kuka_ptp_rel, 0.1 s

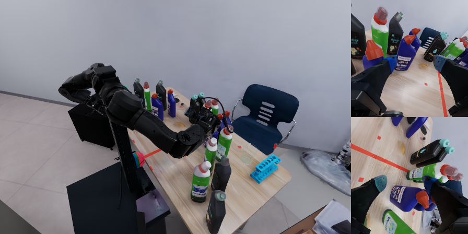R joints 53 50 -64 72 -17 41 37, 365 -105 217, 28 77 -58, 77 19 61, 69. L joints 59 -43 9 118 -62 20 -49, 194 246 224, 98 19 -11, 22 -92 33, 69. Camera -120 -639 784, 44 66 -60, 83 -55 0

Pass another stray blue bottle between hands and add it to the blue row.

R: PTP_REL {A1 0.78, A2 0.62, A3 -3.45, A4 0.71, A5 3.01, A6 -1.62, A7 -0.90}
R: GRIP(71.7)
L: PTP_REL {A1 0.93, A2 0.53, A3 -0.69, A4 -0.02, A5 -1.05, A6 -0.35, A7 -0.29}
L: GRIP(65.4)
